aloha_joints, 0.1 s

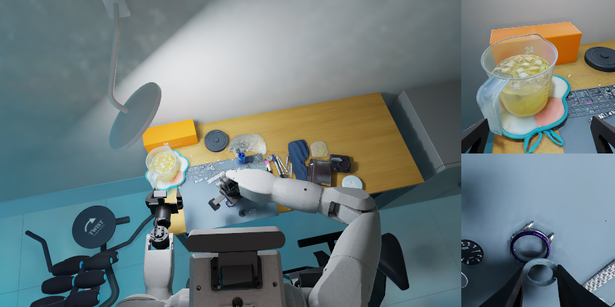R joints -53 -33 86 101 28 -31 79, 447 -20 35, -1 -1 -100, 80 60 -1, 30. L joints -30 4 3 -126 4 25 0, 459 239 138, 95 -2 -32, -3 -100 -2, 89. Camera 45 14 1327, 43 -3 -90, -6 -100 0
[-0.520, 0.073, 0.049, -2.201, 0.064, 0.441, 0.008, 0.99, -0.925, -0.579, 1.509, 1.767, 0.497, -0.549, 1.377, 0.33]

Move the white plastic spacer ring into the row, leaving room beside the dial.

[-0.520, 0.073, 0.049, -2.201, 0.064, 0.441, 0.008, 0.99, -0.923, -0.559, 1.531, 1.812, 0.514, -0.590, 1.397, 0.30]
